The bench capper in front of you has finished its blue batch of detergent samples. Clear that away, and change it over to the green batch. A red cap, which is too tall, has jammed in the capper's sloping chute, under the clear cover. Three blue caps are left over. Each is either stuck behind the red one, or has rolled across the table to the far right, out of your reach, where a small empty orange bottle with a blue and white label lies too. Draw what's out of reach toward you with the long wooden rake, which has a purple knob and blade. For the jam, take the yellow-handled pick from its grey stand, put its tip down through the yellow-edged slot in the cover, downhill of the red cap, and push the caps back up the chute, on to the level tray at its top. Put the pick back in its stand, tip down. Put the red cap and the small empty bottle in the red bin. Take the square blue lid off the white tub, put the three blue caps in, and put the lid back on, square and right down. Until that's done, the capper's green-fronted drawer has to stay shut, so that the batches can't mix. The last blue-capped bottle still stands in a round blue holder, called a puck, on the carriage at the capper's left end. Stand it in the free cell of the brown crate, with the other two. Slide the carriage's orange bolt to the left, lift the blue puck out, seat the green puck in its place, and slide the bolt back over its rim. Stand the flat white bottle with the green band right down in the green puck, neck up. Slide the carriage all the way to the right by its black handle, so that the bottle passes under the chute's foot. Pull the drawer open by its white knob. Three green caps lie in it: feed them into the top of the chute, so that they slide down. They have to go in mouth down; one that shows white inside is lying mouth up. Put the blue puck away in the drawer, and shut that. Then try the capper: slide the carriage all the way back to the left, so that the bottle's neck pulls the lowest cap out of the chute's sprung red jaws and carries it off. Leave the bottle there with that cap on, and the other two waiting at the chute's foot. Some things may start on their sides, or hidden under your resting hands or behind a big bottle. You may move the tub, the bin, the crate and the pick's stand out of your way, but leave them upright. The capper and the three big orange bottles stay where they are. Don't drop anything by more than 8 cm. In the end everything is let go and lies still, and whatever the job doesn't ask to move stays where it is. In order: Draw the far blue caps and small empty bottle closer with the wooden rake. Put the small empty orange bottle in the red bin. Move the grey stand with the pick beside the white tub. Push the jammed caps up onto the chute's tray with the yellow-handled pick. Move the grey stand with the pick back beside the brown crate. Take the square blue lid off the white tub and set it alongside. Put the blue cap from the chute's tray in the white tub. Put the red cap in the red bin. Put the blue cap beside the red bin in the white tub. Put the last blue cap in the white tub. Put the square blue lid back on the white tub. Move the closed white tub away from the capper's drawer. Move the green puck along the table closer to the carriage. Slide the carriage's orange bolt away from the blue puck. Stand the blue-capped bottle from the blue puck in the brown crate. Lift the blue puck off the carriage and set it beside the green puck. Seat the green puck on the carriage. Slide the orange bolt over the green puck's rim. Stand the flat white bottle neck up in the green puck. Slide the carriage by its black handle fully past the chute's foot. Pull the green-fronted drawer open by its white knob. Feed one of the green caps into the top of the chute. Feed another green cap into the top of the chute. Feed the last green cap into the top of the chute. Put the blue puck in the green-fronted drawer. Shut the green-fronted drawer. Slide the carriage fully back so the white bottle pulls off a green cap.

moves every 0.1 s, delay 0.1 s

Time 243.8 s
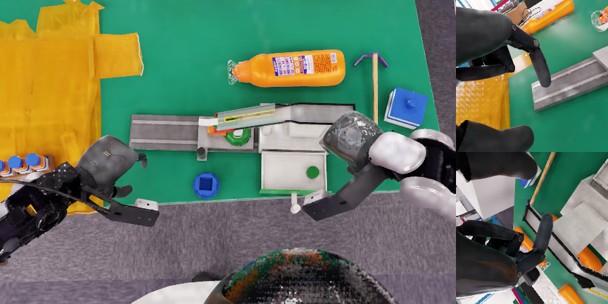C576 R555690293518598507433507573040e620664251 L450712290516599501449509414046e376669231

R516525480497504499505
R506534491498504500500e507501485
R492546503497503501505e493511497
R486553512496503500500
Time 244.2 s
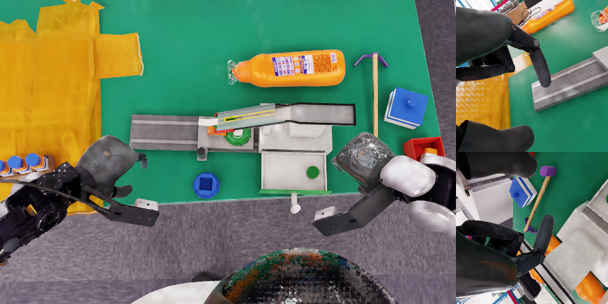C576 R561702288519598504437509577044e626664242 L450712290516599501449509414046e376669231

R478555516496503500505
R477556518497503500500
R480543513497502501500
R486529510e478516503
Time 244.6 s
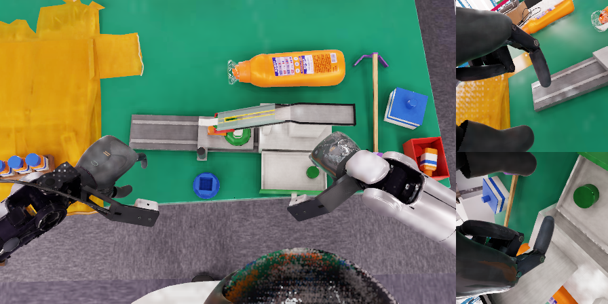C576 R553724294519598499441512580046e617672245 L450712290516599501449509414046e376669231

R492513506e487510500
R496505499
hold
hold
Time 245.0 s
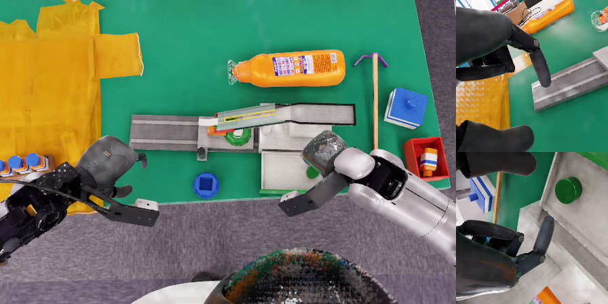C576 R551729297519598499441512580046e612676246 L450712290516599501449509414046e376669231

hold
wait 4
R500513504500500500491
R500525507500500500491
R501526504
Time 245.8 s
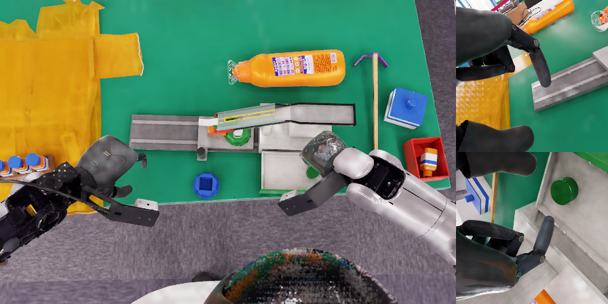C576 R551733297518598498441512580044e612676246 L450712290516599501449509414046e376669231

R501521501
R501513500
R500507499
R499503500500500500484
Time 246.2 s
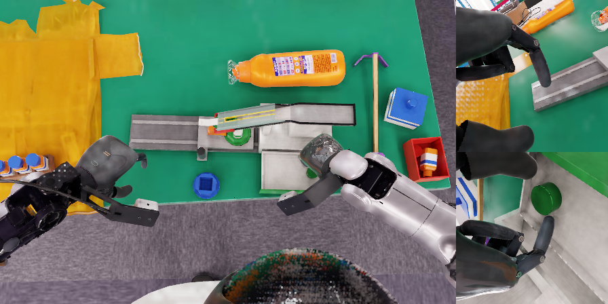C576 R551740298519598498441513580042e610677246 L450712290516599501449509414046e376669231

R499501499500500500484
hold
hold
hold
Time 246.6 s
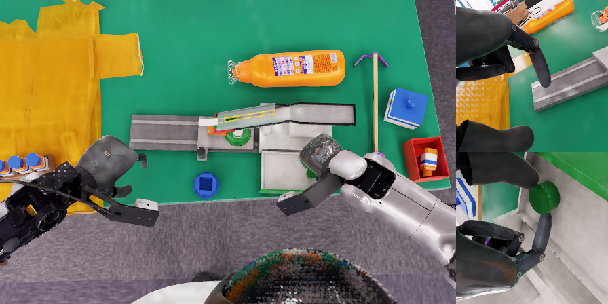C576 R551740298519598498441513580028e610678246 L450712290516599501449509414046e376669231

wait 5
R500496500501500501500
R499492501
R500485501
R500479501
R490466488501498501500
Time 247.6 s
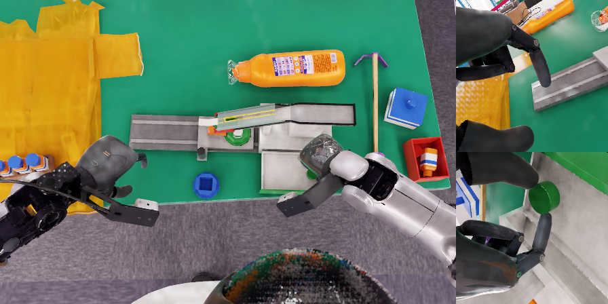C576 R551736297518598498441512580028e611677245 L450712290516599501449509414046e376669231

R479457473501495500500
R473456469501494501500
R474457474501494502500e485514494
R477459492500494502500e479511505
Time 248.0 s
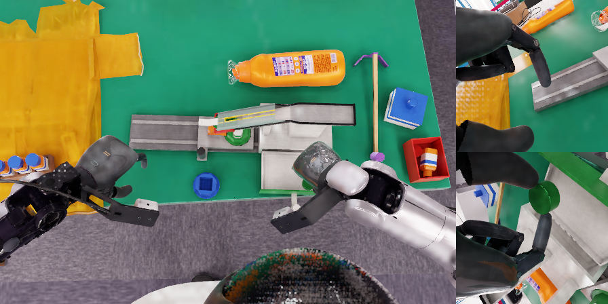C576 R544720287519598501436512576028e610678245 L450712290516599501449509414046e376669231

R480462507500494502500
R486463531501494501500
R490465546501495501500
R494465557502495500500
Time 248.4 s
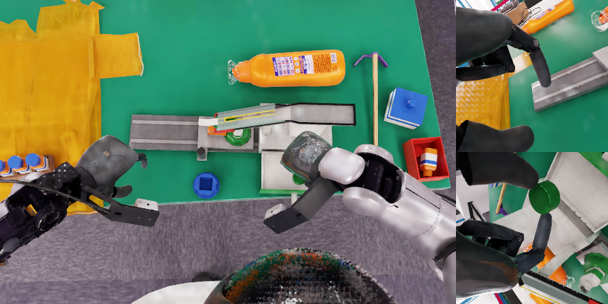C576 R537705292518598501429512570028e603676253 L450712290516599501449509414046e376669231

R495467559502494500500
R497466562502495499500
R497466561502495499500e491441542
R497482540502497500500e494460525
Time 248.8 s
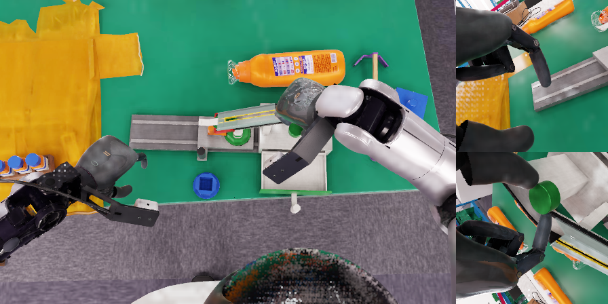C576 R533693315517599502423512563028e600660270 L450712290516599501449509414046e376669231

R501498519
R500505504
R500501502
hold
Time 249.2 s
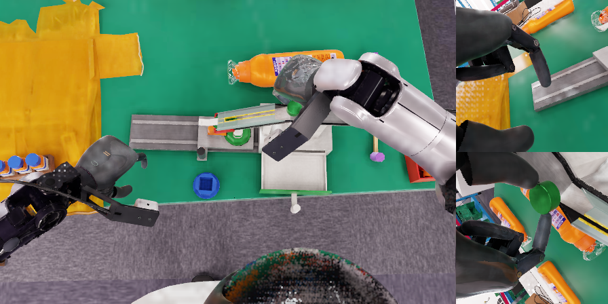C576 R533692322517598503423511562028e598652275 L450712290516599501449509414046e376669231

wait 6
R498509500501500499500
R495518499
R493517497
R492510498
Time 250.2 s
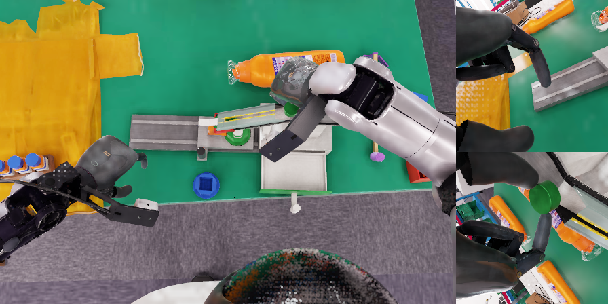C576 R531695323518598505423511562028e597653275 L450712290516599501449509414046e376669231

R495504499
R499502499
hold
hold
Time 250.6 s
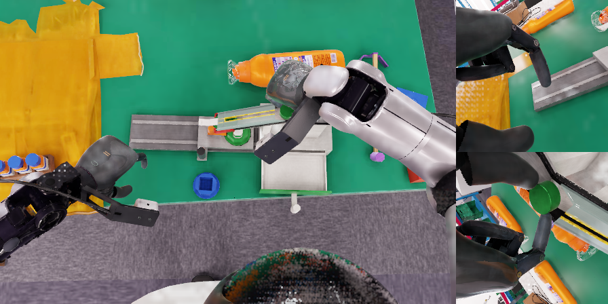C576 R530697322518598505422511562028e595654275 L450712290516599501449509414046e376669231

R500500500500500499516
R500500500500500499516
R499498500500500500507
R500496500
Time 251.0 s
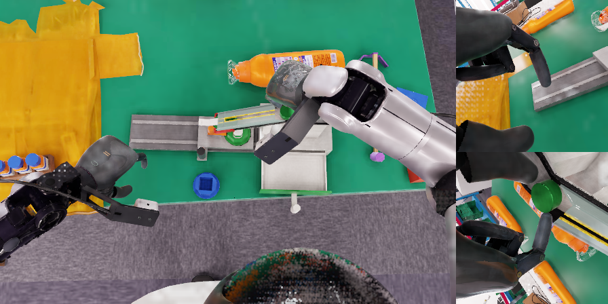C576 R530697322518598505422512562034e595654275 L450712290516599501449509414046e376669231

R499486500
R499477500
R481494487501502503508
R464515473502504506508
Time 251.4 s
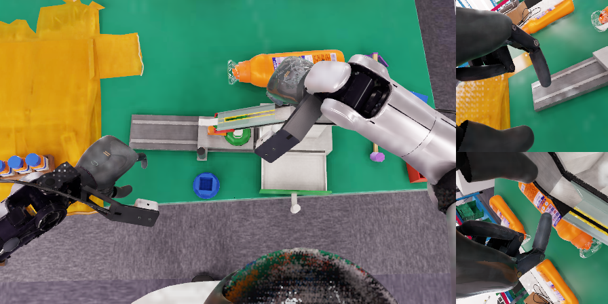C576 R529692322518598505423511563036e594654275 L450712290516599501449509414046e376669231

R454529461501502508511e482538483
R455528461501503509509e481536481
R457528462501503508511
R456529462500503508508
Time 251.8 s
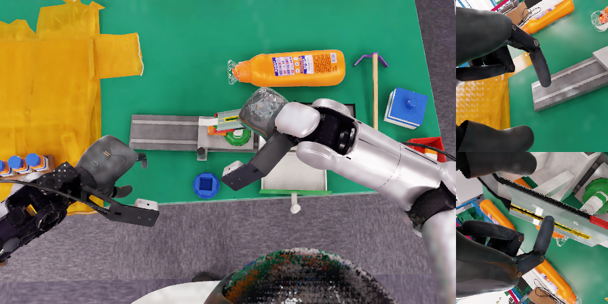C576 R513701308508599509427500568048e588668269 L450712290516599501449509414046e376669231

R459533464500503508510
R462537466501503508508e474535464
R468544470501503507511e476534460
R469549470499503508509
